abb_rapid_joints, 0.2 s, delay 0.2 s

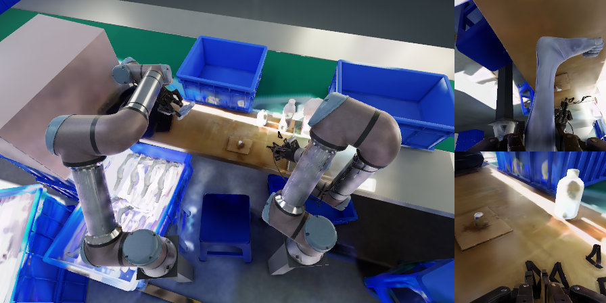R joints 51 -62 154 -201 -41 116, 475 -262 21, 64 45 -62, 57 -82 0, 12. L joints 85 -55 69 -70 -137 -220, 598 193 212, -45 -70 -56, 80 -59 10, 36. Camera -180 22 1066, 53 -3 -85, -7 -100 -1
T_ROB_R: MoveAbsJ [50.7,-62.5,153.5,-200.7,-40.7,116.0], vmax, fine, tool0;
T_ROB_R: g_MoveTo 12.4;
T_ROB_L: MoveAbsJ [85.2,-54.9,69.2,-70.4,-136.9,-219.6], vmax, fine, tool0;
T_ROB_L: g_MoveTo 36.5;

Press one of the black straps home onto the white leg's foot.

T_ROB_R: MoveAbsJ [50.8,-71.0,153.5,-192.3,-40.8,116.0], vmax, fine, tool0;
T_ROB_R: g_MoveTo 8.9;
T_ROB_L: g_MoveTo 20.0;
